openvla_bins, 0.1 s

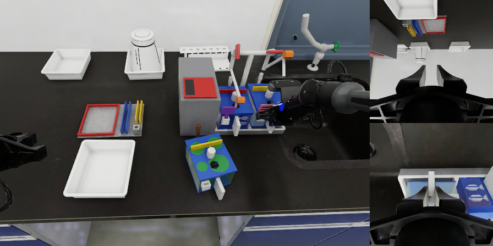R 285 -2 691, -6 29 96, -100 0 -6, 10. L -305 31 407, 4 -27 96, -100 -4 3, 20. Camera 604, 3 -66 -75

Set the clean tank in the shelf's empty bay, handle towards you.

129 129 128 127 128 128 0 128 128 128 128 128 128 59
